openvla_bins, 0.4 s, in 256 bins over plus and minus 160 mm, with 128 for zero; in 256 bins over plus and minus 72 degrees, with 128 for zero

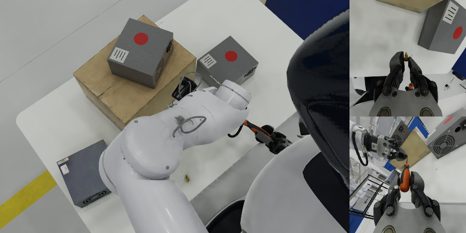R 255 49 1017, -81 -56 14, 34 -27 90, 24. L 111 -33 1032, -3 -5 100, 55 -83 -3, 9. Camera 1082, 0 -36 -93

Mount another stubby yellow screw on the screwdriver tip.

128 128 128 128 128 128 0 137 124 126 129 128 129 3
